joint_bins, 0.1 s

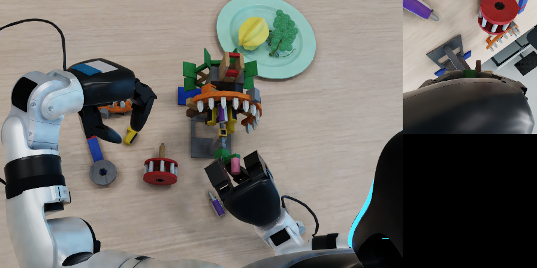R joints -39 -18 90 21 -80 67 -49, 242 35 98, 81 31 -50, 3 82 57, 18, tips -33 73 132, -33 96 125, -59 42 53. L joints -40 52 7 23 3 -41 -62, 257 206 183, -50 -37 -78, 59 -81 0, 21, tips 24 69 118, 25 98 120, 54 44 49. Camera 6 210 728, 41 -20 -89, -6 -98 19

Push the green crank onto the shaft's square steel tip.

127 128 127 129 131 126 126 0 128 128 128 128 128 128 128 128 128 128 128 128 128 128 128 128 70 128 128 128 128 128 128 128 128 128
